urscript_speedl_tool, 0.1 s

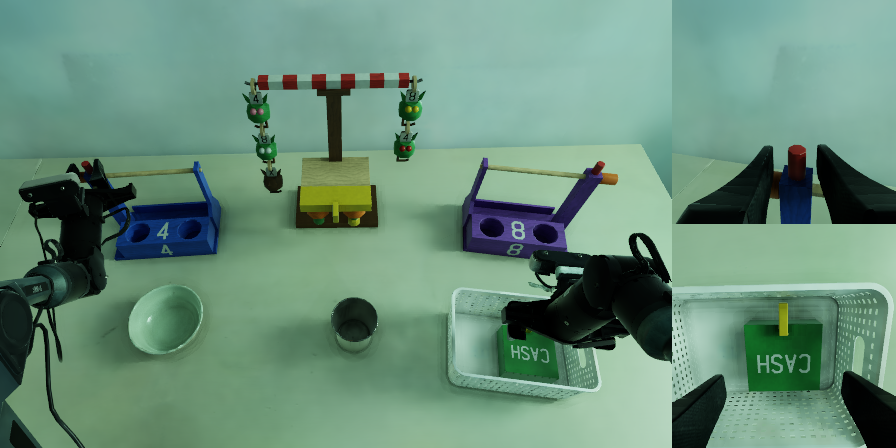R 308 661 240, 1 100 9, 99 1 -14, 91. L -448 579 512, -25 0 97, 97 0 25, 35. Camera 766, -1 83 56, 100 2 0

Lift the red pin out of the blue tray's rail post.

speedl(in_tool([0.013, -0.132, -0.047, 0.06, 0.26, -0.56]), a=5) # right
rq_move(23) # right
speedl(in_tool([0.000, 0.000, 0.000, 0.00, 0.00, 0.00]), a=5) # left
rq_move(167) # left
